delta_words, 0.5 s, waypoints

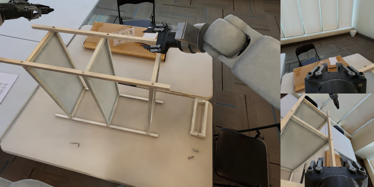R 11 402 497, -67 46 59, 19 -65 73, 46. L -357 362 628, 52 38 77, 82 4 -57, 25. Camera 1000, 0 84 54, 100 0 0

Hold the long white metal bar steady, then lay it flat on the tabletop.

R left 96 down 37 away 64 tipaway 3 ccw 5 close 1 L left 35 down 59 near 27 tipnear 13 ccw 21 tipleft 3 close 1
